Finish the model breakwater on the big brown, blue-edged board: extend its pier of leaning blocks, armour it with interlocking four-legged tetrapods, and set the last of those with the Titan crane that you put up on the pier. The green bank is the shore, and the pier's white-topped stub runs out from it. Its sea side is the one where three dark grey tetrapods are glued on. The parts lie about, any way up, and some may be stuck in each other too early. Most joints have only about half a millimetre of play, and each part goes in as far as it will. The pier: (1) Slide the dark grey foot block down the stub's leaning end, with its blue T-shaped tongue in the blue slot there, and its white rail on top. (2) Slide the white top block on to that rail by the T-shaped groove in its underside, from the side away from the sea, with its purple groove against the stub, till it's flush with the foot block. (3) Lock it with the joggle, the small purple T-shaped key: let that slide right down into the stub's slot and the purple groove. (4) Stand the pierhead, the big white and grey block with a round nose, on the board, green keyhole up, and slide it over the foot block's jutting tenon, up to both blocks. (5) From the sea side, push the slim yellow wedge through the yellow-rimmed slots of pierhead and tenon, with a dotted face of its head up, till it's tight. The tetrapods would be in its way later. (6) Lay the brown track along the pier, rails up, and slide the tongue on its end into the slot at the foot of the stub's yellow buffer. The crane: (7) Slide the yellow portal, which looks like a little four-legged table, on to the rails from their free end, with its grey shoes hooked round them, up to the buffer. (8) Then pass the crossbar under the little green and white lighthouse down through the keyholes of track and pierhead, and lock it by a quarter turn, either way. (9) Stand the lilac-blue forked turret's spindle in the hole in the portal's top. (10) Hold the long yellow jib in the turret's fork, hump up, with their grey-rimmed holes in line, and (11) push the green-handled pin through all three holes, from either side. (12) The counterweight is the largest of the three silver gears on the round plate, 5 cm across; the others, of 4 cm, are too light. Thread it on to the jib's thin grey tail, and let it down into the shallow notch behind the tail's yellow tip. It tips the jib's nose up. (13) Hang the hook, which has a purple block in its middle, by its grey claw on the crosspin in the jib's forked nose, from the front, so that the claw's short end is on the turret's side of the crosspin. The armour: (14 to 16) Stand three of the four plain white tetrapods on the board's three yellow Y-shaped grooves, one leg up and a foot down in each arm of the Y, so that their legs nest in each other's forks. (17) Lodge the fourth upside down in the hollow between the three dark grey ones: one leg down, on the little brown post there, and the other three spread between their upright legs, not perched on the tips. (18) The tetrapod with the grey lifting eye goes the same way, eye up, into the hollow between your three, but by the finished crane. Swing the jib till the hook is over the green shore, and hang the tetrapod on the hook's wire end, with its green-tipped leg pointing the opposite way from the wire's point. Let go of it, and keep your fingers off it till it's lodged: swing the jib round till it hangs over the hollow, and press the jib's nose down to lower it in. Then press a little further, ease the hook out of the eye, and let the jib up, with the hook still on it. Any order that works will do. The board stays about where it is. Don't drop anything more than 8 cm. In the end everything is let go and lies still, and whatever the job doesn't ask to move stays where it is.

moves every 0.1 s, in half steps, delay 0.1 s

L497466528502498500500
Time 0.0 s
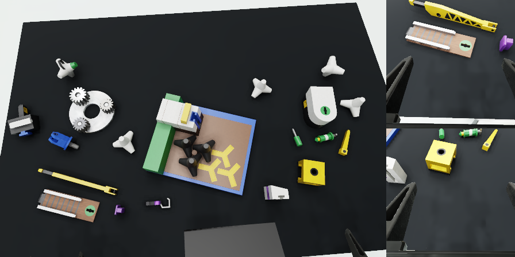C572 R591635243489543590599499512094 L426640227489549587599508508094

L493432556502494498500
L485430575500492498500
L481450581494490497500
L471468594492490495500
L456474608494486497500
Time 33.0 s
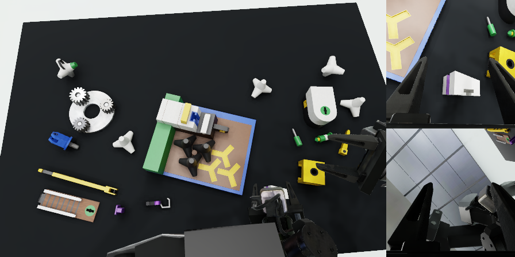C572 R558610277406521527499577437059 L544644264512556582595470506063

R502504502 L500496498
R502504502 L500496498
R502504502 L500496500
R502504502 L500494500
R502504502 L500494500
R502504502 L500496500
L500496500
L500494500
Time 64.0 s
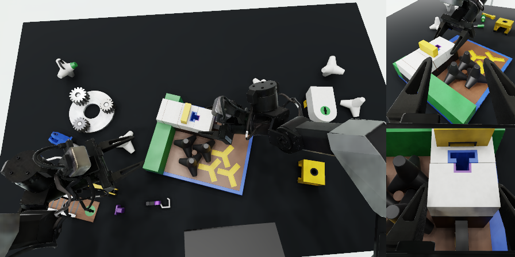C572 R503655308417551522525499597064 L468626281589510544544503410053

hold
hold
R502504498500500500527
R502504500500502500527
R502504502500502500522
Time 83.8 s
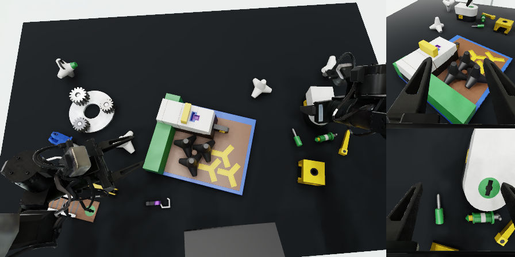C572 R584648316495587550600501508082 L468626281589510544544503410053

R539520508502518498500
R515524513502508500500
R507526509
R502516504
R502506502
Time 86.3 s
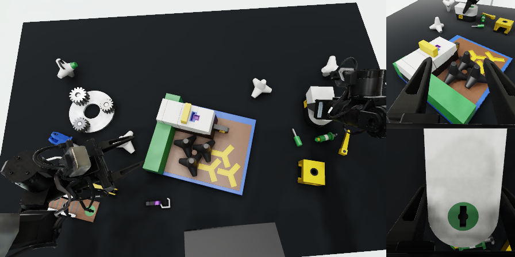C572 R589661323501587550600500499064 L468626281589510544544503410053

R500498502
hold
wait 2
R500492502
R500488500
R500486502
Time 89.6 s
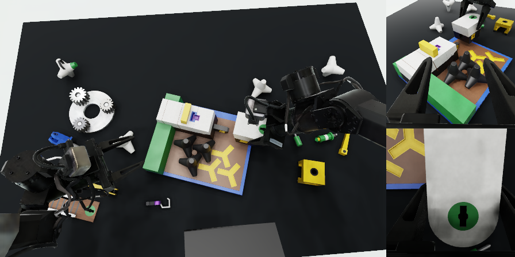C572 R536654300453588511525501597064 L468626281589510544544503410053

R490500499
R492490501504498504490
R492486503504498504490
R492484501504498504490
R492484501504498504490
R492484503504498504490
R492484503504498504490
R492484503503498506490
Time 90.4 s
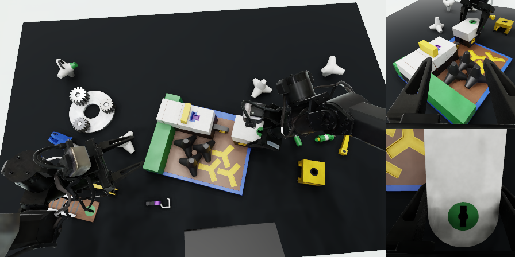C572 R536656300454588510524501597064 L468626281589510544544503410053

R492484503503498506490
R492484503504498504490
R494484503
R494484503504500504490
R492484503504498504490
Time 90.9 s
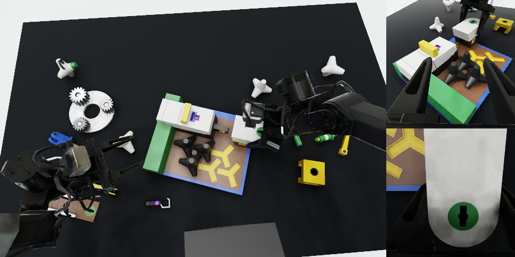C572 R536656300453588510524502597064 L468626281589510544544503410053

R492484503506498505490
R494484503506500505490
R492484503503498506490
R494482501503498506490
R494482503504498504490
R493482505504500504490
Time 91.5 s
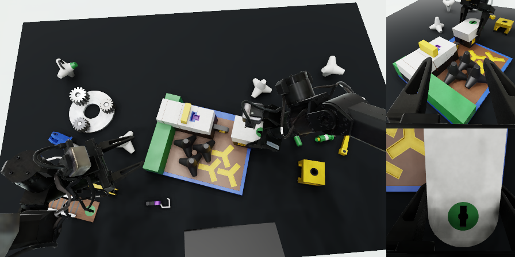C572 R536656300453588510524502597064 L468626281589510544544503410053

R493482505504500504490
R493482505506498505490
R494484503506498505490
R494484503504500504490
R494484503
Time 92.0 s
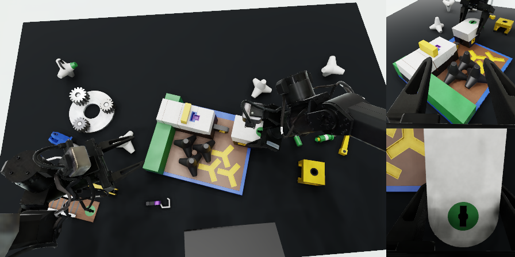C572 R536656300453588510524501597064 L468626281589510544544503410053

R494482503504498504490
R494482503504498504490
R494482503504500504490
R494484503504500504490
R493484505505498507490
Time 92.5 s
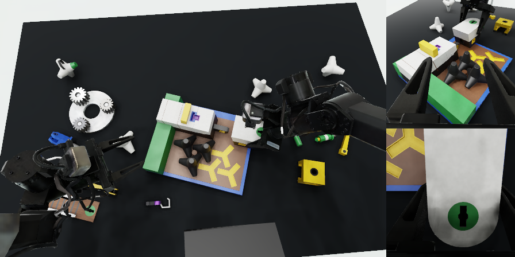C572 R536656300454588510524501597064 L468626281589510544544503410053

R492488503507498509490
R492494503507498509490
R490490503505498507490
R483484507505498507490
R481484508503498506490
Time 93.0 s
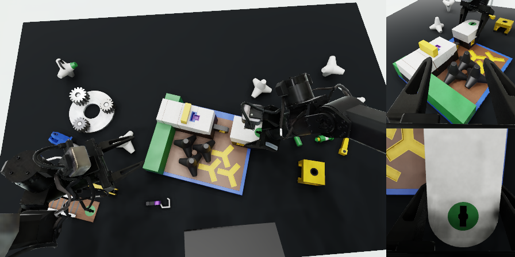C572 R535657300452587511523500597064 L468626281589510544544503410053

R477484508504498504490
R479486506504500504490
R482486504504500504490
R488484505504498504490
R490484505503498506490
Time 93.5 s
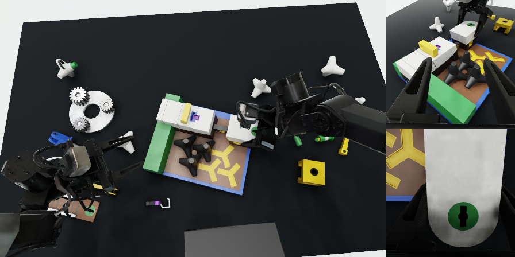C572 R533657301452587512523500597064 L468626281589510544544503410053

R492484503503498506490
R492484503504500504490
R494484503
R492484503504498504490
R492484503504498504490
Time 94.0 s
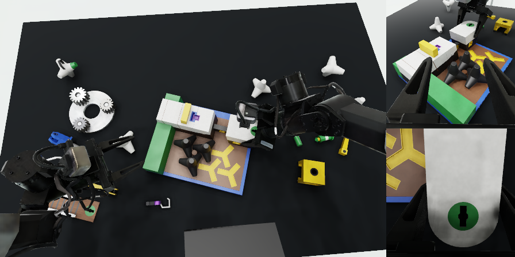C572 R532657301452587512523500597064 L468626281589510544544503410053

R492484503504498504490
R492484503503498506490
R492484503503500506490
R494484503504500504490
R494486501
R494484501
R494484501504498504490
R494484501504498504490
R494484501
R492484501
R492484501
R494486501
R496486502
R496486502
R496486504
R496486504
R494484503
R494486503
R492486503
R490486505
R488486505
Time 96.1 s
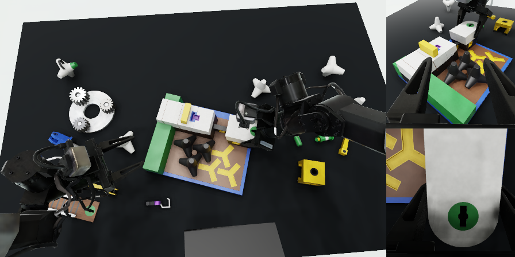C572 R532657301451586512523500597064 L468626281589510544544503410053

R488486505
R488488505
R488490505
R486490505
R484490505
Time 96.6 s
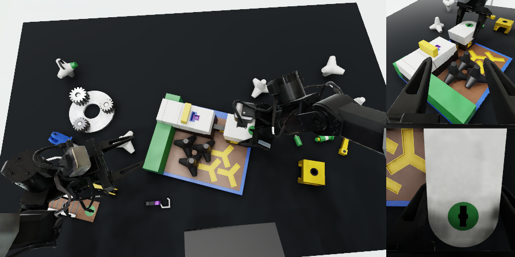C572 R530657301451587512523499597064 L468626281589510544544503410053

R479488506
R477488508
R479486508
R479486508
R479486506
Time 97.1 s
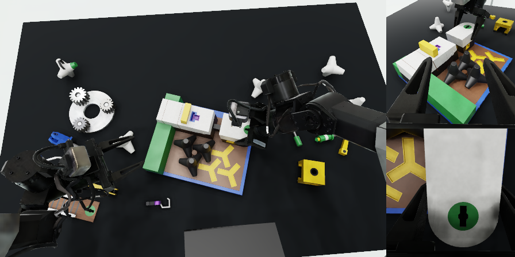C572 R527657302452587512523499597064 L468626281589510544544503410053

R479486506
R477486506
R477486508
R479486508
R479486508
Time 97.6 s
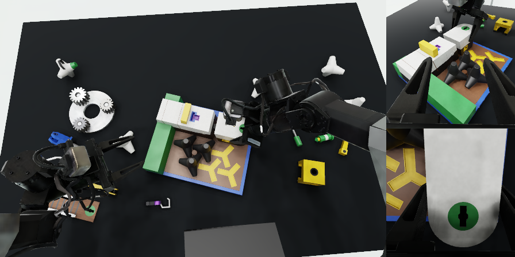C572 R524657303452587512523500597064 L468626281589510544544503410053

R477486508
R477486506
R481486506
R483486507
R481484506
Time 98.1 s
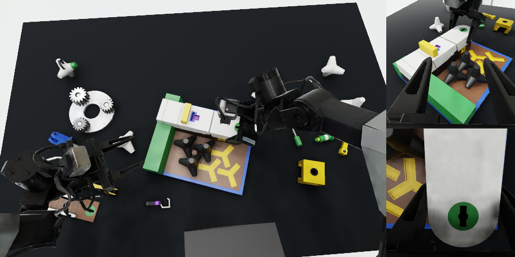C572 R522657303452587512523499597064 L468626281589510544544503410053

R481484506
R479486506501500506490
R475486508503500506490
R471486507503498506490
R500500500500500500490
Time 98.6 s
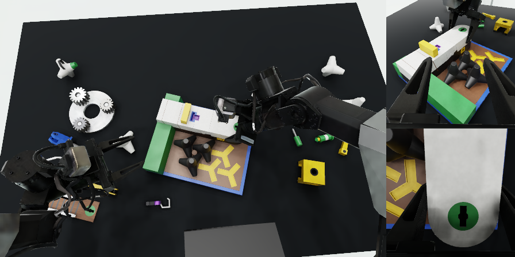C572 R521657303454588511524501597064 L468626281589510544544503410053

R500500500500500500490
hold
hold
R496498502
R498500502500500500527
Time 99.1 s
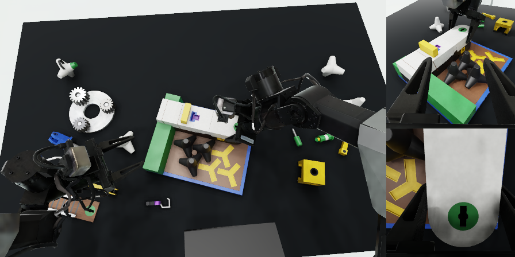C572 R521657304454588511524501597066 L468626281589510544544503410053

R500502502500500500527
R500502502500500500522
R502502498498500500505
hold
hold
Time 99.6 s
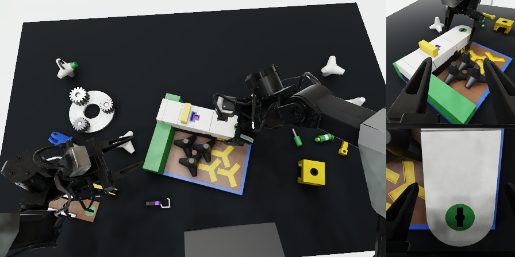C572 R521657304453588512524500597089 L468626281589510544544503410053

R514476495
R529450491
R558434499500514498495
R583430510500530496495
R611462512497552494486
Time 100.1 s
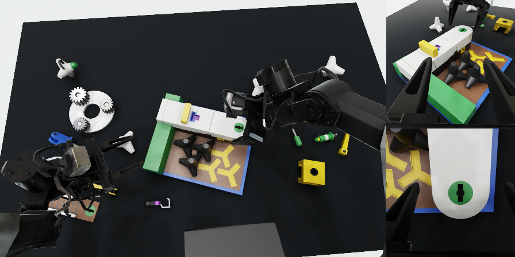C572 R533647304456589515538503593083 L468626281589510544544503410053

R625496511495570490489
R635516500493576489484
R631520490495576491489
R633516478499576492484
R629514469501576492488
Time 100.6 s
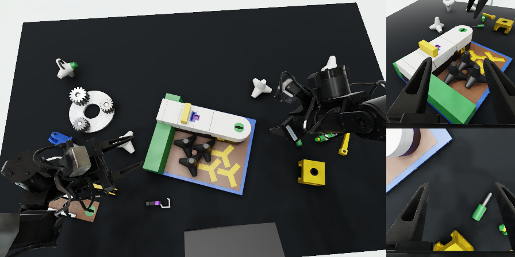C572 R561651305477592532585503553060 L468626281589510544544503410053

R627510455503576494483
R623510447506574497488
R616508434508574497485
R611506428510574497490
R593506430510562497495
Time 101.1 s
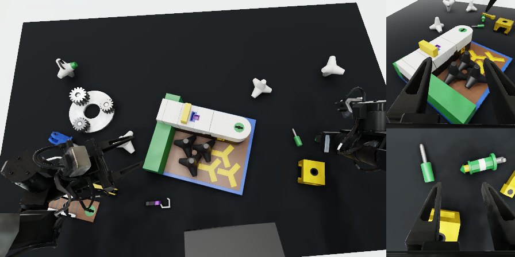C572 R591654293505590542599500487035 L468626281589510544544503410053

R578506435510552497500
R550518462508532497500
R531530485504516498500
R516530497500508500500
R510530497494504499500
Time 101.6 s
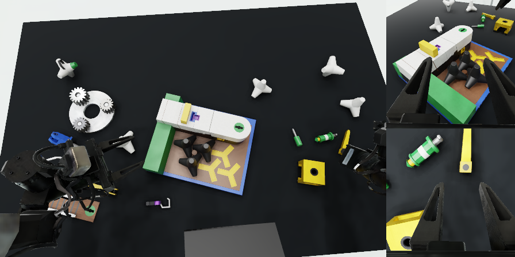C572 R603658286518587546592501461035 L468626281589510544544503410053

R504518498
R504512496
R502506496
R502504496
R502504496
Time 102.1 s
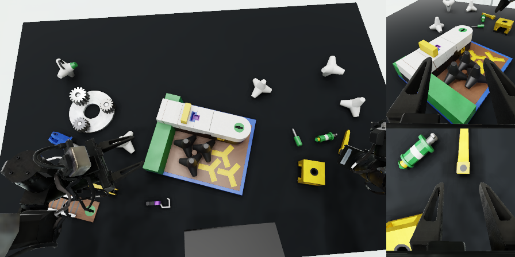C572 R603660286518588544592500461035 L468626281589510544544503410053

R502504496
R502504496
R502504496
R502504496
R502504496
R500504496
R500504498
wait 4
R506518505
R511538511
R511546509
R509544507
R505532507
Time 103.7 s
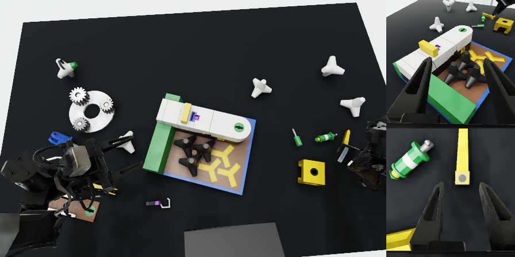C572 R605666289518587545592501461035 L468626281589510544544503410053

R506526505
R502514502
R502506498
R500502498498500500466
R500500500498500500466
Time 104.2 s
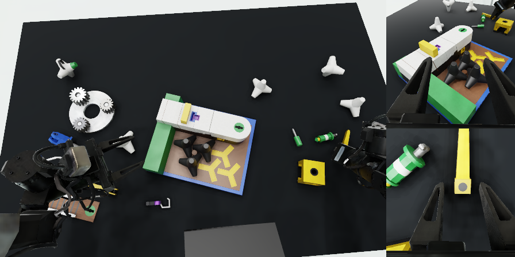C572 R605669290518588544592501460021 L468626281589510544544503410053

R500500500500500500480
R500500500500500498486
R500500500500500500486
R500500500500500500486
hold
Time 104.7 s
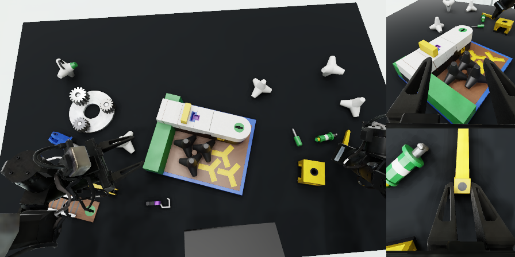C572 R605669290519588544592500460015 L468626281589510544544503410053

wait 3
R500468502
R500438502
R495398510
R492372519508500501490
R451398532502502504490
R412434540493504505490
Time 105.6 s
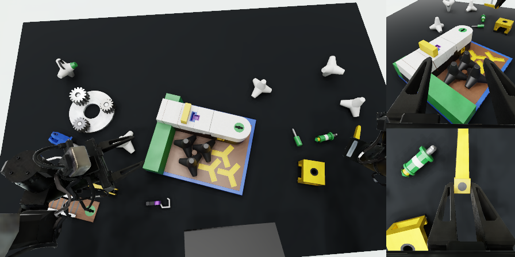C572 R603651291520589540590499457015 L468626281589510544544503410053

R376474537487496507490
R373498531486494503490
R366504516488492501490
R365502508492492499490
R364500498496490498490
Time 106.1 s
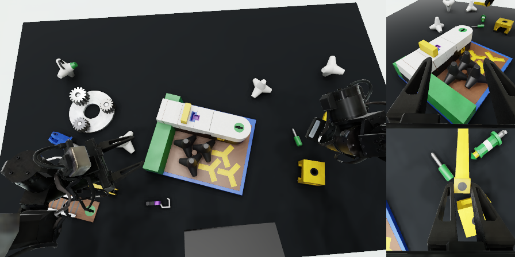C572 R572646296517593533591498458015 L468626281589510544544503410053

R364500492498488496490
R365504478500488496490
R366508472502488496490
R369506460504486496490
R372504452506486497490
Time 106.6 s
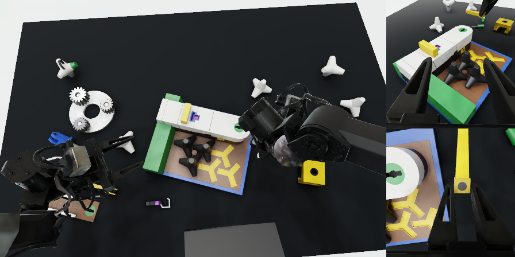C572 R540645291517591537593497465015 L468626281589510544544503410053

R375500441508484499490
R377498435512484499490
R391520434512484501490
R403544435512486501490
R449568459506492499490
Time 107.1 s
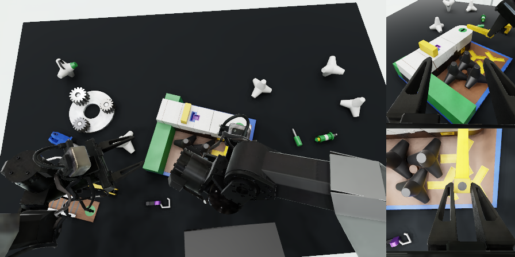C572 R512646277510587549597503475015 L468626281589510544544503410053

R486582483500494496490
R508570503
R511552509
R507534509
R505522507
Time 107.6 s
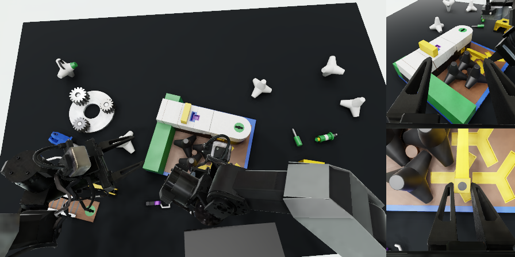C572 R511661275510586550597502477015 L468626281589510544544503410053

R504510504
R502504500
hold
hold
R502504502
R504508502500500502490
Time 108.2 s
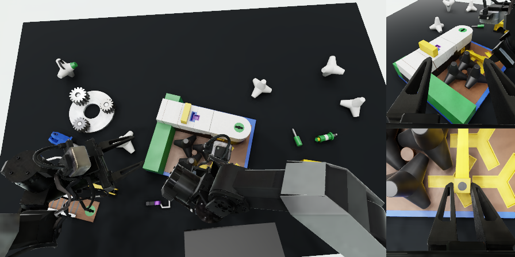C572 R511662276510586550597502477015 L468626281589510544544503410053

R505508507
R507502511
R505496514
R503494512
R503496508
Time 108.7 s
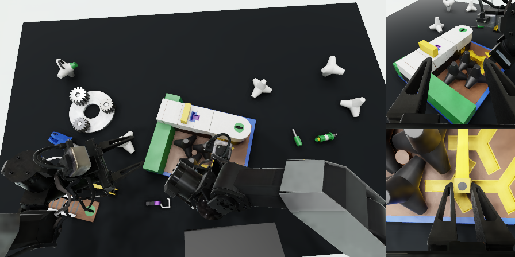C572 R512664277510587549597501478015 L468626281589510544544503410053

R501494506
R500494504
R500494504
R500496502
R500496502
R500496502
R502496502
R502496502
R500494504
R500494504
R500496502
R500496502
R500496502
R500496502
R500496502
R500496502
R500496502
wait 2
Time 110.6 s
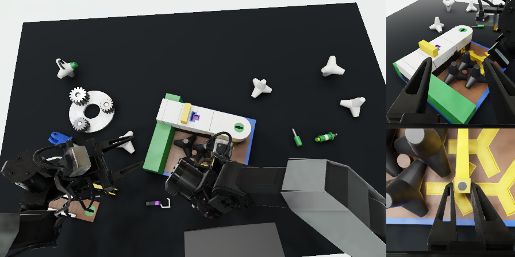C572 R512663278510586549597502477015 L468626281589510544544503410053

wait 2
R502498504
R501496506500502502490
R501496508
R501498508
R501500506
R503502506
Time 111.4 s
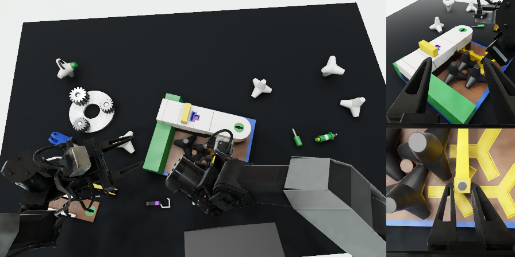C572 R512663279509586549597503476015 L468626281589510544544503410053

R503500510
R505500512
R503500514
R503500514
R503500514
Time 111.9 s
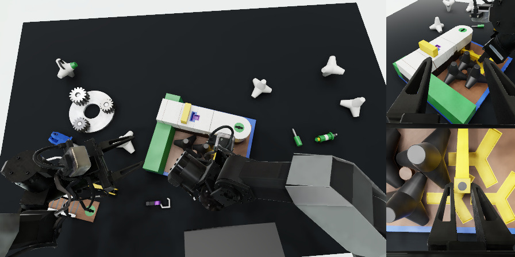C572 R513663282510587549597503477015 L468626281589510544544503410053

R503500514
R503500514
R503500514
R505500514
R505500516
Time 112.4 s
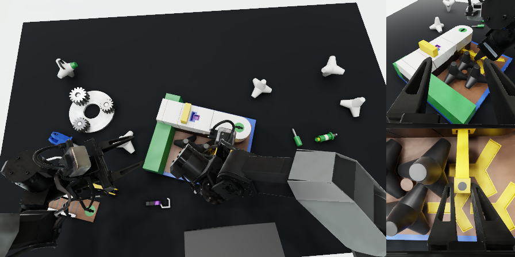C572 R514663285510587549597502477016 L468626281589510544544503410053

R503500514
R503500514
R503500514
R503500514
R503500514
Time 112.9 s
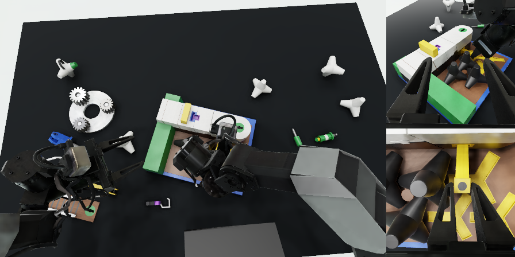C572 R514663288509587549597503477016 L468626281589510544544503410053

R503500516
R504502518
R504502522
R506502527
R506500527
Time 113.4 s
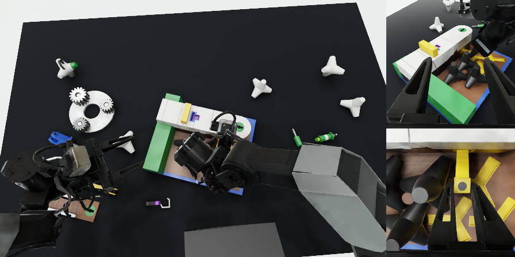C572 R515663289509588548598502479016 L468626281589510544544503410053

R505500529504504502490
R507500529506504503490
R507498531506506503490
R500500500500500500490
hold
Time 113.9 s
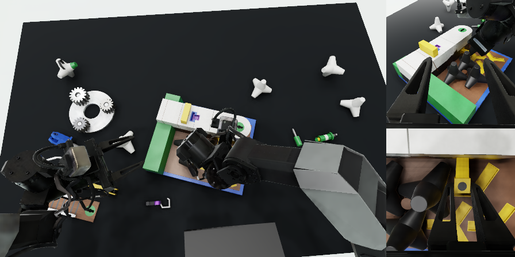C572 R515663290508588547598502480015 L468626281589510544544503410053

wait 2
R501500510504502500490
R501500516508504501490
R500500518510506501490
R502500520506506501490
R503498516
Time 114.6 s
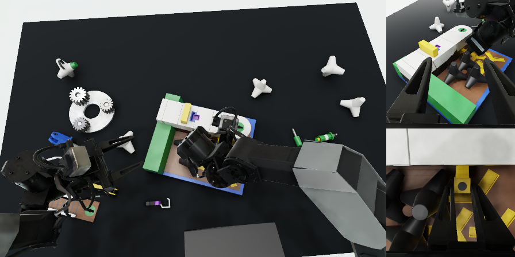C572 R515663292509586550597502478015 L468626281589510544544503410053

R502498518
R504496518504502500490
R505494514506504501490
R505494516506504501490
R506492519506506503490
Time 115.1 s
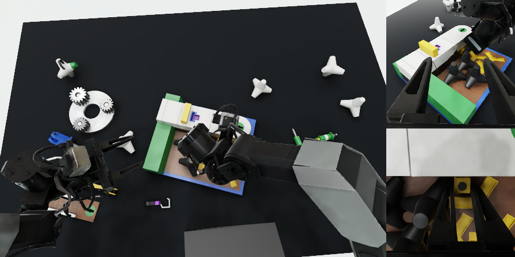C572 R516663294510586550597502477016 L468626281589510544544503410053

R508490521506506503490
R510488523508506501490
R512488527508508501490
R511486529510508503490
R513486531510508501490
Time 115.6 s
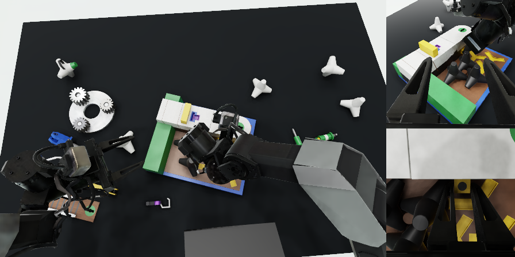C572 R516663294510586550597502477016 L468626281589510544544503410053

R500500500500500500490
hold
R502498504
R502498504
R500500502500500500514 L480514516482488500500
R500500500500500500509 L463530535464478501500
R500500500500500500506 L438542547446466501500
